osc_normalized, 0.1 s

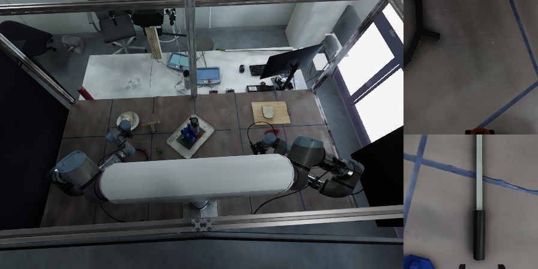R 336 -513 82, 0 -2 -100, 97 26 0, 39. L 563 597 90, 17 34 -92, 41 83 38, 20. Camera -192 -6 1651, 42 -3 -91, -7 -100 0

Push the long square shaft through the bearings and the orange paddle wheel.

[-0.007, 0.016, -0.014, 0.000, 0.000, 0.000, 0.10, 0.000, 0.000, 0.000, 0.000, 0.000, 0.000, 1.00]
